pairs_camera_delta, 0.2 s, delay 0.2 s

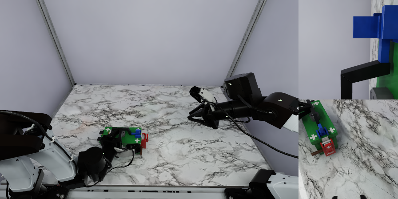R 159 61 544, -74 21 64, 44 -56 70, 21. L -126 134 616, 27 -62 74, -2 77 64, 9. Camera 643, 1 -76 -65

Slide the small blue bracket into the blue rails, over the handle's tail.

R: position x=+67 y=+19 z=-6 rotation rx=-4.5 ry=+15.3 rz=+6.1 grip=+1 | L: position x=+0 y=+0 z=+0 rotation rx=+0.0 ry=+0.0 rz=+0.0 grip=-9
